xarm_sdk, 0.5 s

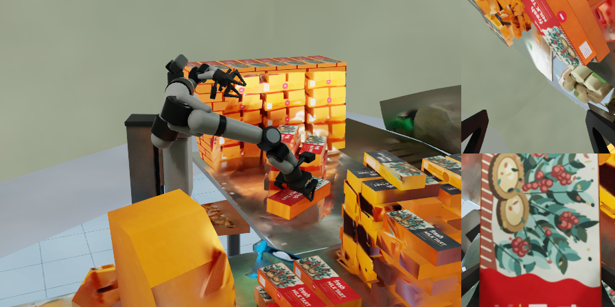R 469 -292 318, 31 39 -87, 78 -62 -1, 87. L 263 332 522, 85 -23 -47, -22 66 -72, 89. Base. Camera 303 -1806 1009, -4 94 -34, 100 4 0
right.set_servo_cartesian([469.0, -291.5, 317.6, -179.6, -29.9, 51.3])
right.set_gripper_position(817)
left.set_servo_cartesian([263.0, 332.0, 521.8, -123.1, 30.9, -123.3])
left.set_gripper_position(844)
base.move(0.0, 0.0, 0.0)

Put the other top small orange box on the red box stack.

right.set_servo_cartesian([468.0, -222.1, 333.1, -179.4, -29.9, 57.1])
right.set_gripper_position(433)
left.set_servo_cartesian([263.0, 332.0, 521.7, -123.2, 30.9, -123.4])
left.set_gripper_position(842)
